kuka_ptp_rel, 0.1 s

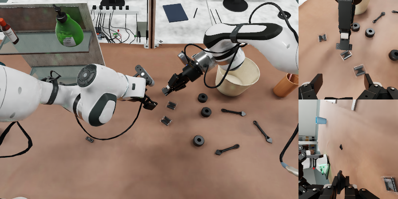R joints 8 34 19 -100 56 113 -37, 491 -69 187, -40 77 -50, 25 -43 -86, 16. L joints -36 16 -16 -128 -19 180 26, 447 1 205, 32 -51 -80, -84 -54 1, 80. Camera 14 2 887, 53 0 -85, 2 -100 1

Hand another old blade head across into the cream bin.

R: PTP_REL {A1 -0.30, A2 -0.99, A3 -0.71, A4 -0.47, A5 -1.20, A6 0.36, A7 -0.09}
R: GRIP(0.4)
L: PTP_REL {A1 -1.19, A2 -0.92, A3 1.69, A4 -1.40, A5 0.85, A6 -0.77, A7 -1.55}
L: GRIP(79.7)
